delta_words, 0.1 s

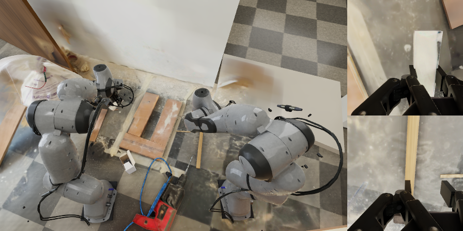R 153 1085 479, 7 99 -9, -99 8 12, 51. L -391 1116 678, 0 100 -2, -82 1 57, 33. Camera 1192, 0 89 46, 100 0 0

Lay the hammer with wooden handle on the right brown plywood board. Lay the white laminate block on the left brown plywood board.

R right 18 down 17 near 11 tipaway 2 cw 1 tipleft 1 close 1 L right 42 up 9 near 30 ccw 1 close 33
